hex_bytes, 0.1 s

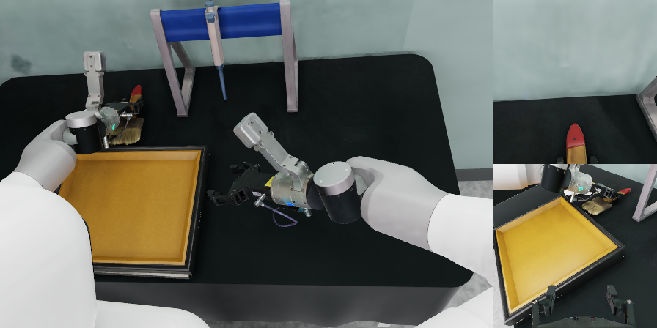R -143 735 403, -80 46 39, 53 23 82, 68. L -424 854 724, 7 59 80, 100 0 -8, 36. Camera 875, -12 85 51, 99 14 0

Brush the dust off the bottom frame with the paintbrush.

8008008008008008000167FE8068047F280380132A
